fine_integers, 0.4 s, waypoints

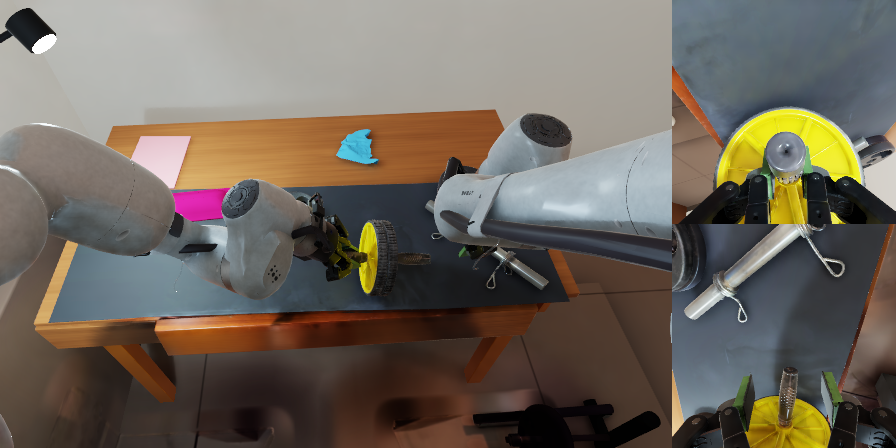R 532 -244 150, 22 8 -97, -95 -20 -23, 64. L 524 -29 89, 25 -50 -83, 96 4 26, 26. Camera -2 -2 859, 63 1 -78, 0 -100 -1
53236,-24382,14982,-22814,18466,-1749,6355,52431,-2867,8942,18388,17877,-2409,2551

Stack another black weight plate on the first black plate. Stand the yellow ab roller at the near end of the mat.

50303,-22770,14182,-21260,19426,-1923,6369,51550,-3314,8062,18554,17940,-2713,0
